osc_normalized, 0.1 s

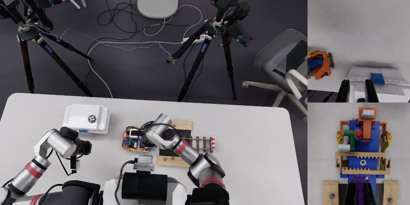R 319 22 147, 4 25 -97, 100 -1 3, 10. L 236 332 214, 8 -11 -99, 4 99 -11, 21. Camera 46 -34 1358, 37 2 -93, 5 -100 -1

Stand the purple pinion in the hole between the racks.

[0.019, 0.006, -0.114, -0.017, 0.021, -0.021, 1.00, 0.000, 0.000, 0.000, 0.000, 0.000, 0.000, 0.53]
